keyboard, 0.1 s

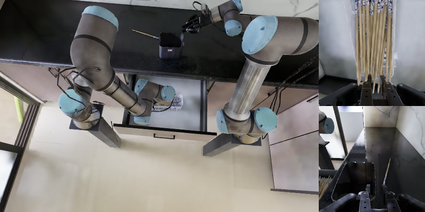R 164 893 844, -82 57 2, 3 0 100, 26. L -47 1137 494, -35 89 29, -13 25 -96, 20. Camera 1054, 2 93 36, 100 -2 0

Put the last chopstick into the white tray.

R> d1 r4 x1 L> d2 r6 s1 x1
